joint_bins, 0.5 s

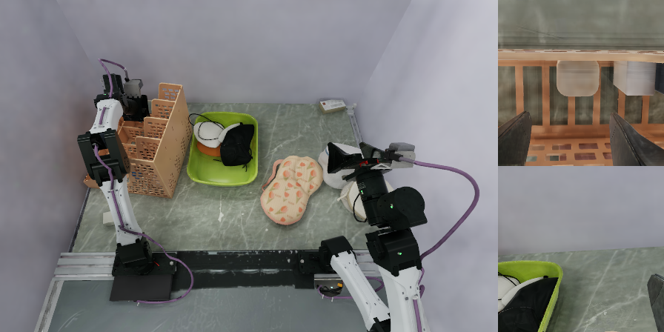R joints 14 23 55 -21 6 10, 191 -270 430, 97 13 20, 18 -96 -20, 90. L joints 13 135 118 -38 17 12, 565 391 97, 62 -16 -77, -12 -99 11, 47. Camera -188 1 957, 52 -4 -85, -2 -100 4

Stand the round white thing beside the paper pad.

128 128 128 128 128 128 255 128 131 128 129 128 129 132
